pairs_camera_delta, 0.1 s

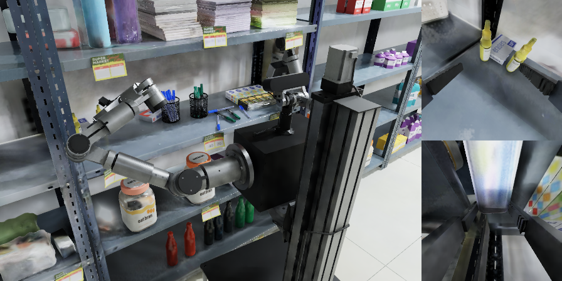R 351 -287 1764, -14 61 78, -87 29 -39, 45. L -424 -78 1215, -70 33 63, 37 -58 72, 92. Base. Camera 638, 0 -87 -49

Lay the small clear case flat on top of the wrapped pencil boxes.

R: position x=-12 y=-36 z=-10 rotation rx=+3.4 ry=-0.8 rz=+1.2 grip=-11 | L: position x=+0 y=+0 z=+0 rotation rx=+0.0 ry=+0.1 rz=+0.0 | base forward=+0 left=+0 turn_left=+0.0
